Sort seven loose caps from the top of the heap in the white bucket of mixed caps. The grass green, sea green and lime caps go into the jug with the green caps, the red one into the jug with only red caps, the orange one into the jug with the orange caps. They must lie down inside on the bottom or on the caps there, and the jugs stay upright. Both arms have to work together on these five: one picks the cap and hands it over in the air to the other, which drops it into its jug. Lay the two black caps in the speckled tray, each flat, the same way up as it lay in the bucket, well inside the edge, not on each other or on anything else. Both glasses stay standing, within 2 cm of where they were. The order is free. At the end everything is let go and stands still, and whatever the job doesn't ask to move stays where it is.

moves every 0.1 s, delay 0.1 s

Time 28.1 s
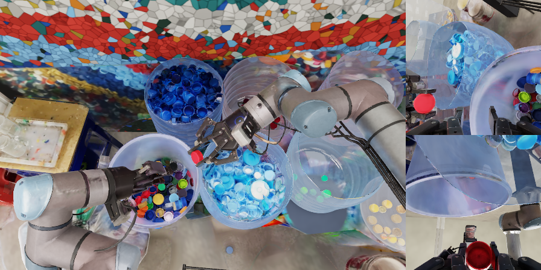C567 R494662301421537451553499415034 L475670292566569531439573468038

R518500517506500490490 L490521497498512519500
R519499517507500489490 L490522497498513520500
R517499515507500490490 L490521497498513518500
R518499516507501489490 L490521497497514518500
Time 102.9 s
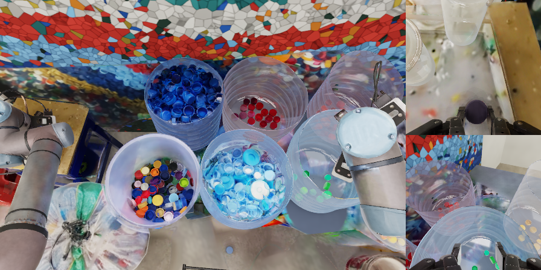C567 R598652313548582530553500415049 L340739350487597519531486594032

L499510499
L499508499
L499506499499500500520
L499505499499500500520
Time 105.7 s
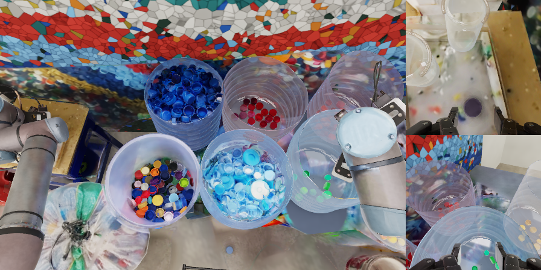C567 R598652313548582530553500415049 L340732349487597518531487594052

hold
hold
hold
hold
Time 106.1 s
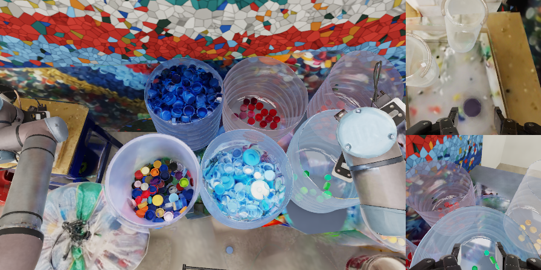C567 R598652313548582530553500415049 L340731349487597518531486594052

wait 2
L504499500500501500500
L513494500499505500500
L528486500499511499500
L546476499498519499500
L565466496498528498500
L583456493498536497500
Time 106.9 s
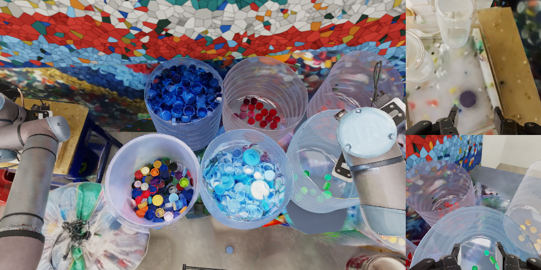C567 R598652313548582530553500415049 L345727350489598519538487591052

L599448488498543497500
L613441481498549496500
L590454483498539497500
L597451476499543497500
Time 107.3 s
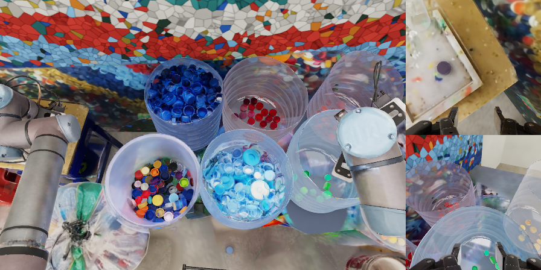C567 R598652313548582530553500415049 L367715349498598520566487574052

L603447468500547496500
L615441458501553496500
L593453464501543496500
L597451456502546496500
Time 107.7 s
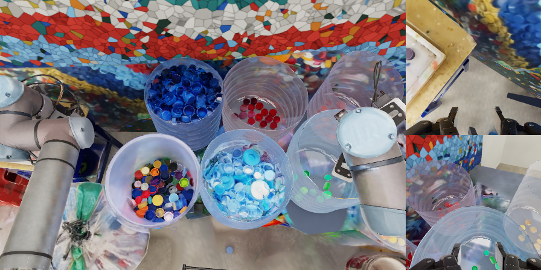C567 R598652313548582530553500415049 L392702343508598519588485544052

L599450448502549495500
L606446438503554495500
L584457448503543495500
L583458442504544495500
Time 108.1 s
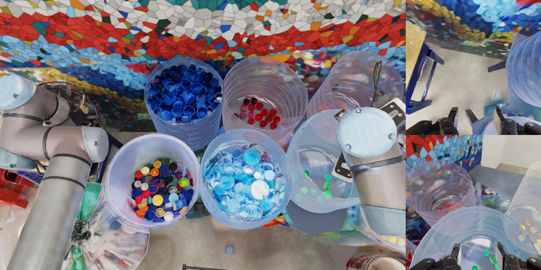C567 R598652313548582530553500415049 L416690332518597515598481506052

L580459438505544494500
L580459432506546494500
L577460429506546493500
L570464431506543493500
